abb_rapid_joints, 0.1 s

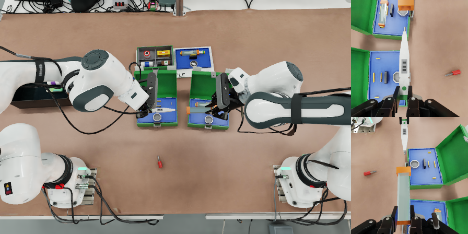R joints 63 -22 -2 -158 52 162 -75, 223 -103 243, 1 58 -82, 100 -1 0, 23. L joints -75 -24 18 -154 -1 144 33, 225 142 248, 0 -27 -96, -100 0 0, 16. Camera -99 25 1034, 35 1 -94, 0 -100 -1
T_ROB_R: MoveAbsJ [63.1,-21.9,-1.9,-158.5,52.3,162.1,-74.7], vmax, fine, tool0;
T_ROB_R: g_MoveTo 22.7;
T_ROB_L: MoveAbsJ [-74.8,-24.3,18.2,-153.6,-1.0,143.6,33.5], vmax, fine, tool0;
T_ROB_L: g_MoveTo 16.3;

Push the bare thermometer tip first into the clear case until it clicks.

T_ROB_R: MoveAbsJ [63.0,-20.7,-1.7,-157.5,52.9,162.6,-75.0], vmax, fine, tool0;
T_ROB_R: g_MoveTo 0.4;
T_ROB_L: g_MoveTo 0.0;
